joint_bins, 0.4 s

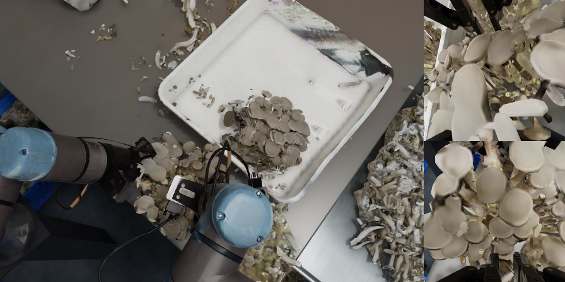R joints 105 -85 125 -135 -74 83, 387 18 98, 0 28 -96, 91 39 12, 21. L joints 36 -108 156 -164 -77 -144, 354 146 95, 44 -22 -87, -90 -12 -42, 22. Camera 328 -80 808, 22 25 -94, 72 -69 -1

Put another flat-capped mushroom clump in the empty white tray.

128 113 114 157 128 128 61 128 98 110 176 128 128 62
